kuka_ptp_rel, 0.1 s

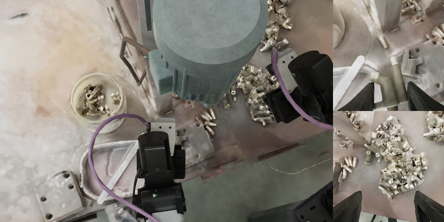R joints 6 63 56 -52 5 8, 275 -216 193, 52 -3 -85, -6 -100 -1, 55. L joints -25 84 50 -20 6 7, 327 54 112, 48 -35 -81, -57 -82 2, 34. Camera 161 153 1026, 25 -16 -96, -55 -83 0

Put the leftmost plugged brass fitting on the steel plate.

R: PTP_REL {A1 1.71, A2 0.16, A3 -2.26, A4 2.57, A5 1.35, A6 1.59}
R: GRIP(48.2)
L: PTP_REL {A1 1.36, A2 1.11, A3 2.67, A4 -1.71, A5 -0.63, A6 -0.57}
L: GRIP(0.0)
